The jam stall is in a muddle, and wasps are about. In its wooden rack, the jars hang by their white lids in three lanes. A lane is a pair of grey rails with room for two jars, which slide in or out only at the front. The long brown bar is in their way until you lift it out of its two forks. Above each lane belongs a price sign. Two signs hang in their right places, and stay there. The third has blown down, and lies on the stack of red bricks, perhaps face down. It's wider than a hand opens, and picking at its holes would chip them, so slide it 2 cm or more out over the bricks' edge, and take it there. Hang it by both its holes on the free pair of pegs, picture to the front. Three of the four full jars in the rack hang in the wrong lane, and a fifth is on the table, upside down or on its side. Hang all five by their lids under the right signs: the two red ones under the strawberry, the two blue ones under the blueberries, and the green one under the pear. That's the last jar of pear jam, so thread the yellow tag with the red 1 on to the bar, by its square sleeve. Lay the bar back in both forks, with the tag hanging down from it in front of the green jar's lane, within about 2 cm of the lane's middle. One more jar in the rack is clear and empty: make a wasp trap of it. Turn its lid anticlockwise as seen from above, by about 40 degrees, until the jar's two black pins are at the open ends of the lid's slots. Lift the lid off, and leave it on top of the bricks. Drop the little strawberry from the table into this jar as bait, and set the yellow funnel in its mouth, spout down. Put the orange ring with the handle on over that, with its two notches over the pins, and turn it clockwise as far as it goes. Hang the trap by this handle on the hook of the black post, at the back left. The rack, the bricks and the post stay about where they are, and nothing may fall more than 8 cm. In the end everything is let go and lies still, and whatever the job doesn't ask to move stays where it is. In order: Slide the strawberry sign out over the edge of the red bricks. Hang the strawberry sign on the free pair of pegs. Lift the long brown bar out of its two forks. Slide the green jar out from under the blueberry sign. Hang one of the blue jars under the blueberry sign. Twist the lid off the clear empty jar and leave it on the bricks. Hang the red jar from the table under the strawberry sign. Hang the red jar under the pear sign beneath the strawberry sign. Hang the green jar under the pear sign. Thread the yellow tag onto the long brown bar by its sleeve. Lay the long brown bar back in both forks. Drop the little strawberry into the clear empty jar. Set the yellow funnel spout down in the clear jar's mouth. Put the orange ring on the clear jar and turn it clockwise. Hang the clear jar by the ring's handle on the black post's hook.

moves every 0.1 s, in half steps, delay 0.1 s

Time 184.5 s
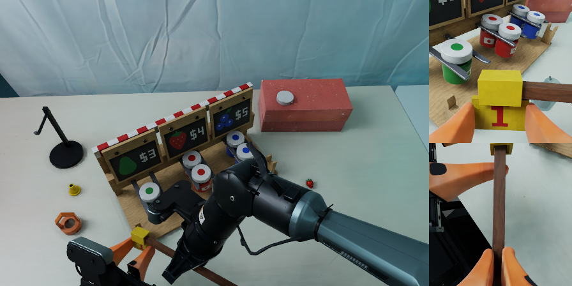C553 R485647295465592485556534576009 L464658306543538582590483461043

R433468572524516528492 L580460469512532493490
R433468574524516528492 L580460469512532493490
R433468572524516528491 L580460469512532493490
R433468572524516528491 L580460469512532493490
R429470576524516528491 L576462469510530493490
R423470579524516528492 L570466470508530493490
R423470579524516528491 L570466470508530493490
R421470581524518528491 L568470470508528493490
R421470581524518528492 L568470468507528490490
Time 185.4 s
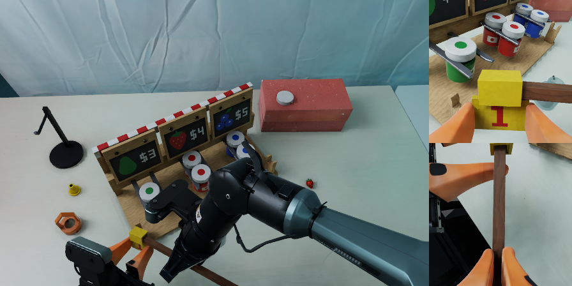C553 R483648295465592484555534576009 L463659306542539582591482462044

R421470581526518528492 L570468468509530491490
R419468583526518530492 L568470470507528490490
R418468587526520530491 L568472472507528490490
R420468587526520530491 L570470472507528490490
